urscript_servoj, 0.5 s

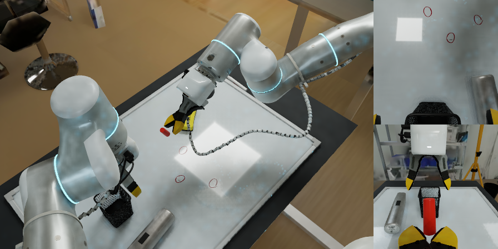R joints -89 52 -28 108 -13 62 -11, 772 43 200, 0 91 -42, 100 0 0, 16. L joints 92 65 9 95 78 14 -24, 769 225 146, -2 -20 -98, -100 6 1, 102. Camera 322 443 1018, 42 -44 -79, -73 -68 0
servoj([-1.5613, 0.9007, -0.4936, 1.8832, -0.2308, 1.0822, -0.1893]) # right
rq_move(225) # right
servoj([1.5982, 1.1370, 0.1576, 1.6552, 1.3621, 0.2488, -0.4163]) # left
rq_move(62) # left

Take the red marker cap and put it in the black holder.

rq_move(255) # right
servoj([1.2076, 1.2356, 0.2533, 1.6763, 0.9187, 0.4400, -0.1743]) # left
rq_move(61) # left
